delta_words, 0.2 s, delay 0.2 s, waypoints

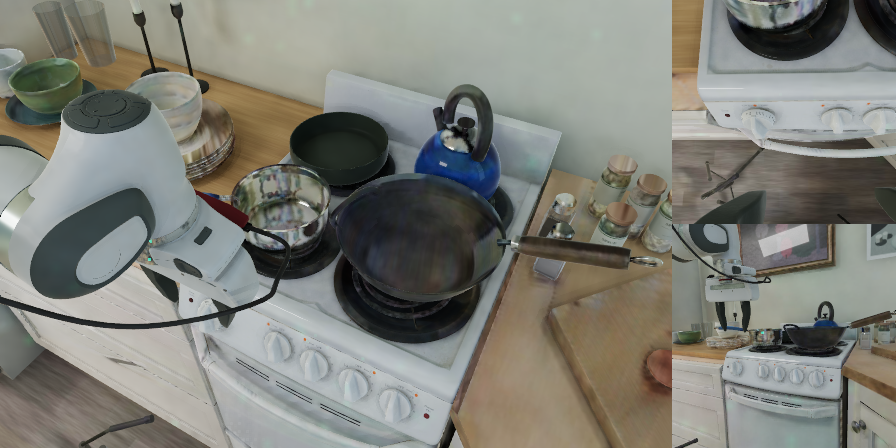R -185 585 413, 2 99 11, 89 3 -46, 80. Camera 861, 0 72 69, 100 1 0

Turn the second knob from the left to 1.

R right 5 down 12 tipaway 4 cw 11 tipleft 7 close 5
